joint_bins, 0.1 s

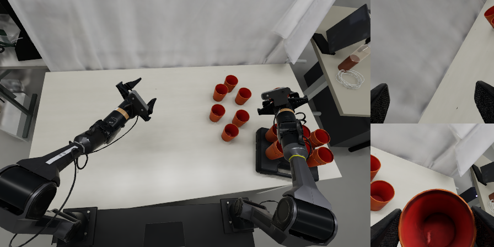R joints -24 78 -50 -28 2 -12, 390 -452 277, 85 -34 -41, -3 -80 60, 67. L joints -27 98 -51 13 -32 32, 428 53 248, 82 -54 -18, -51 -57 -64, 85. Camera -1 2 865, 43 -13 -90, -7 -99 11

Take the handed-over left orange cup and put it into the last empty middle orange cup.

123 127 124 139 142 134 67 132 111 139 120 144 118 237
